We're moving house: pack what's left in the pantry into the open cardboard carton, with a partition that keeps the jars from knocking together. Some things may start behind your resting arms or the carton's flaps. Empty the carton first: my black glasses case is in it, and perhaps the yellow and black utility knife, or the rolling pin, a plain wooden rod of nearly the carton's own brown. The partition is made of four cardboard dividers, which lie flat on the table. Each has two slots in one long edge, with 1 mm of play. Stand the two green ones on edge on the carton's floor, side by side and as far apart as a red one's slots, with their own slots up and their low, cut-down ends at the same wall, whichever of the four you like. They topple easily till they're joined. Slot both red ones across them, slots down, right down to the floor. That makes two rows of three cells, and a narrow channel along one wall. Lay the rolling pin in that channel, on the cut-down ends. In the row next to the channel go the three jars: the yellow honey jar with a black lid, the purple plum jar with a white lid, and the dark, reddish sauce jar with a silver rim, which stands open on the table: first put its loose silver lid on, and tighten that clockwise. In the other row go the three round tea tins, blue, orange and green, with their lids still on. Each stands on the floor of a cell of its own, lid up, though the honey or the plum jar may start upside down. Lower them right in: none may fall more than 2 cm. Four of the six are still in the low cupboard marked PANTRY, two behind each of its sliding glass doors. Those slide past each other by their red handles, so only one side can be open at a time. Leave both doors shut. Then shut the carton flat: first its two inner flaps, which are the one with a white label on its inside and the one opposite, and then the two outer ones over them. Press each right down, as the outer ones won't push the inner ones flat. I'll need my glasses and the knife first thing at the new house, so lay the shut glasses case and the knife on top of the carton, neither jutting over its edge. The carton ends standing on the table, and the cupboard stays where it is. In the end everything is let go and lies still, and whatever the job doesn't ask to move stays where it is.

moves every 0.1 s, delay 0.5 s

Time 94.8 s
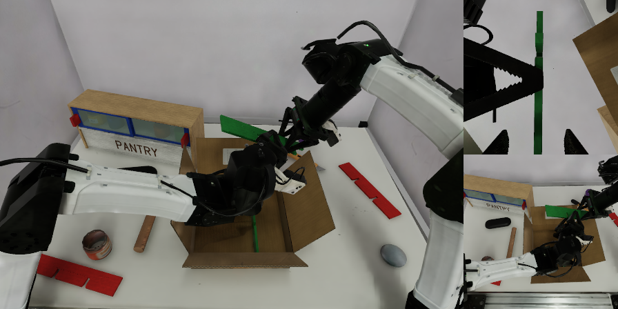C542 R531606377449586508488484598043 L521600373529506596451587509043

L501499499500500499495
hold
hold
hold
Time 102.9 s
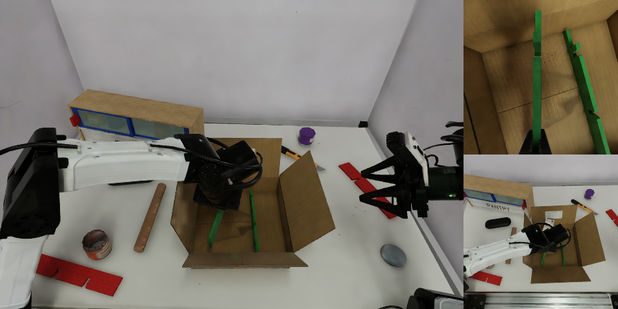C542 R564602342415543532464498407063 L498642362510589544597500476005

L502514501
L505513502499496498495
L505513502500491497495
L505512502500487497495
L505510502501485496495
L507506502501484496495
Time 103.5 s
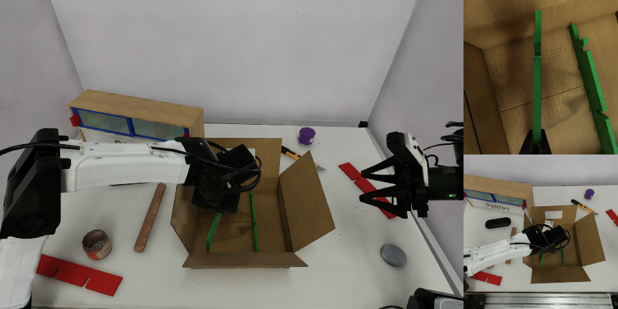C542 R564602342415543532464498407063 L497644362508590543597502476005

L508503501502483495495
L509502501502484495495
L508503500502485495495
L508504499501489496495
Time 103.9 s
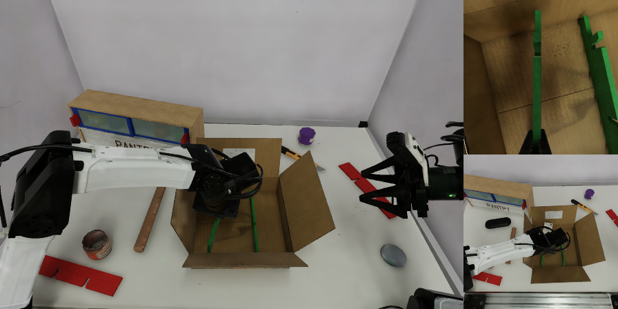C542 R564602342415543532464498407063 L496650362504591542598504482005

L509505500501492496495
L508506500502495496495
L509505500502497496495
L509503500502498496495
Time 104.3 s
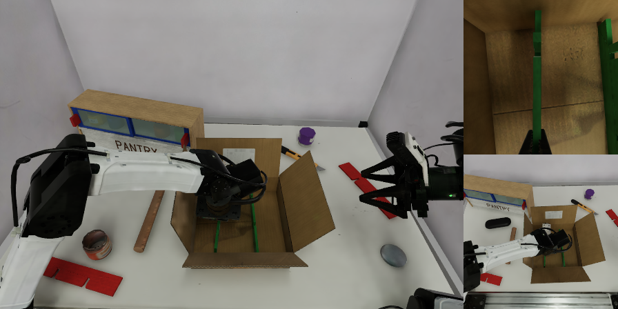C542 R564602342415543532464498407063 L496654363498590543600504495005

L508506499501498496495
L506509498501498497495
L505510497
L505510497
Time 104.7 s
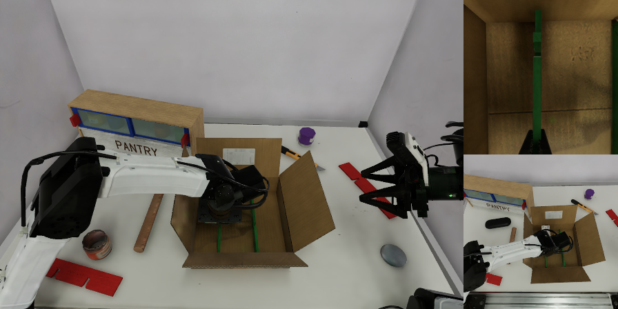C542 R564602342415543532464498407063 L496657363496590542600504502005

L505509497500499498495
L505507497
L505505497
L505504497
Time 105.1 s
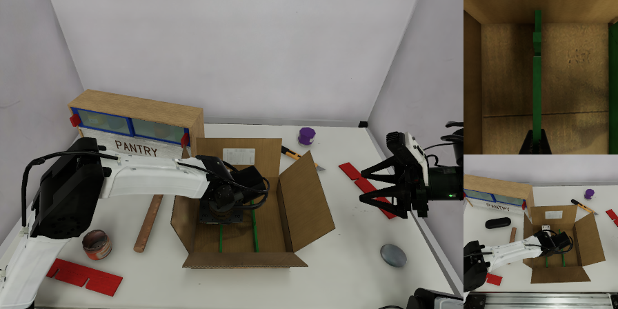C542 R564602342415543532464498407063 L497659364497590543600503502005

L505504496
L505504496
L505504496
L504503496
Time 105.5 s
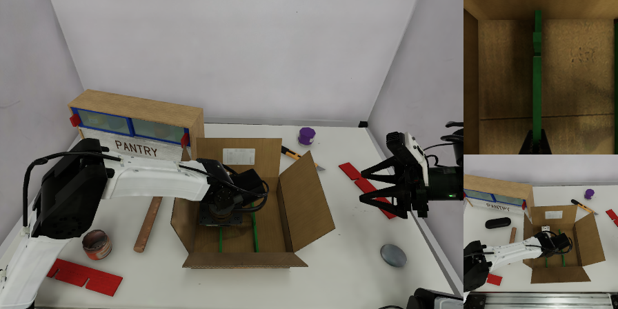C542 R564602342415543532464498407063 L496660364497590543600502502005

L503503497
L502502497
L501502497
L501502497
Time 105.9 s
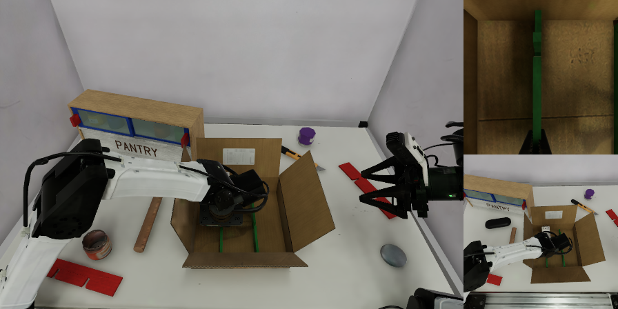C542 R564602342416543532464498407063 L497661364497590544600502503005

L501502497
L501502497
L501502497
L500502498
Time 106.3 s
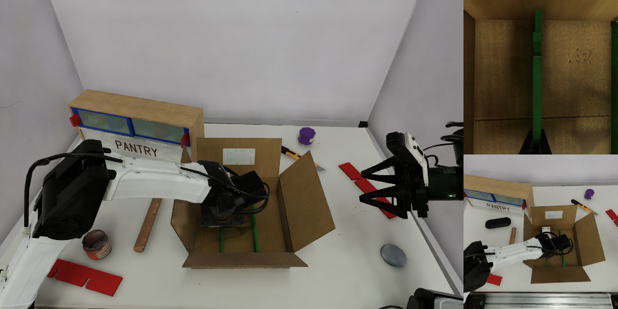C542 R564602342416543532464498407063 L498661363498589545600501504005

L501501498
L500502498
L500501498
L500501498
L500501498
L500501498
L500501498
L500501498
L500498498
L501495497
L502495495
L504495493
L504498494
L504501495
L503501496
L502501498
L501501498
L500501497
L500501497
L500501497
L500501498
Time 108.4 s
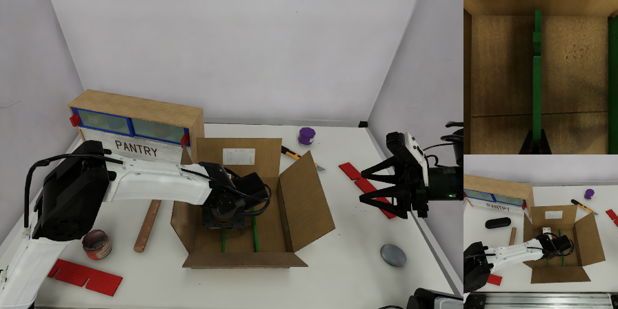C542 R564602342416543532464498407063 L498661362498589545600501503005

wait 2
L501501499500500500525
L501500499500500500525
L500499501501499501521
L497491509505498501500
L497485514507497500500
L498485515507497499500
R507508511497504496500 L495477513507498500500
R515516521494508491500 L493470511505498502500
R516517523494509491500 L493469509504498502500
